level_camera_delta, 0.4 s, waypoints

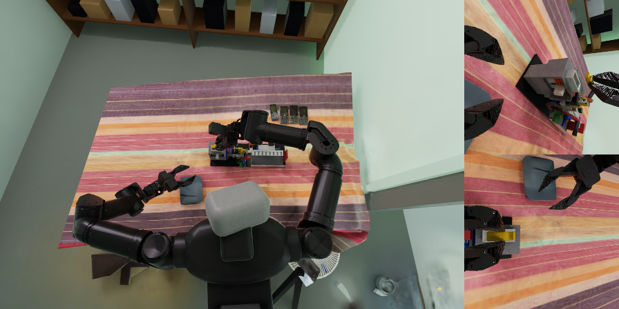R -96 1087 385, -51 86 1, 0 -1 100, 16. L -241 1201 274, 70 49 52, 60 -1 -80, 57. Camera 1286, -1 96 30, 100 2 0

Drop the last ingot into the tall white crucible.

R500511499499501499484 L500500500500500500501
